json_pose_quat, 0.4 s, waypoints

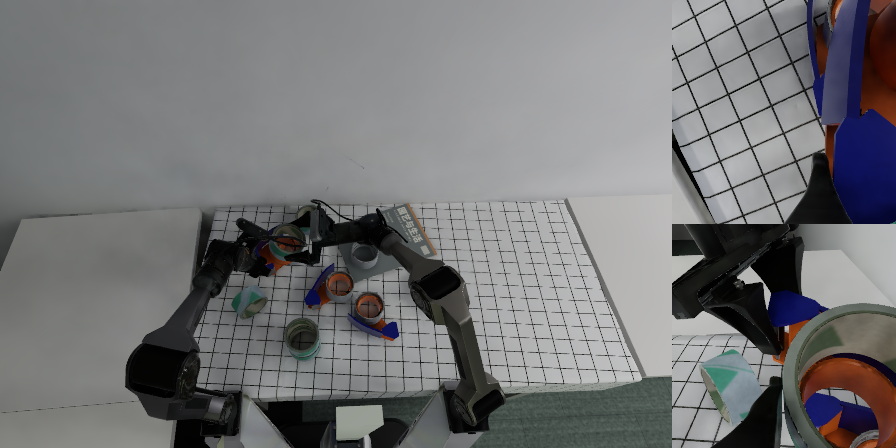R 393 135 185, 1 96 -27, 100 -1 0, 91. L 347 238 164, 39 -3 -92, -46 -87 -17, 43. Camera -95 20 1066, 52 -1 -85, -1 -100 0
{"right": {"position": [0.393, 0.135, 0.185], "rotation": [0.426, -0.564, -0.561, -0.431], "gripper": 0.091}, "left": {"position": [0.347, 0.238, 0.164], "rotation": [0.037, -0.948, 0.249, -0.198], "gripper": 0.043}}

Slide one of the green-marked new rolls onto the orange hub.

{"right": {"position": [0.393, 0.146, 0.171], "rotation": [0.405, -0.590, -0.563, -0.415], "gripper": 0.050}, "left": {"rotation": [0.037, -0.947, 0.249, -0.198], "gripper": 0.000}}
